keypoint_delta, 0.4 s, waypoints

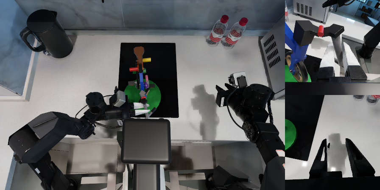R 301 685 261, -14 62 77, 98 0 18, 29. L 4 686 185, 99 4 10, 11 -26 -96, 11. Camera 929, -1 95 32, 100 1 0

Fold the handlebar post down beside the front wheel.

R499500500496501500505500502 L499508510499509516497491508
